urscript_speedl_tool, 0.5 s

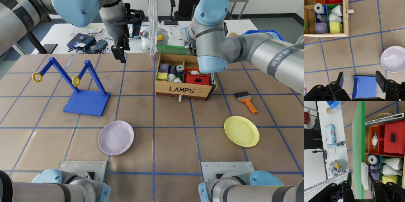R 178 384 579, 10 75 66, -11 66 -74, 36. L -121 363 477, 2 99 12, -15 13 -98, 70. Camera 750, -2 83 55, 100 2 0

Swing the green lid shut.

speedl(in_tool([0.000, 0.054, 0.008, 0.06, -0.01, 0.01]), a=5) # right
rq_move(149) # right
speedl(in_tool([0.000, 0.000, 0.000, 0.00, 0.00, 0.00]), a=5) # left
rq_move(50) # left
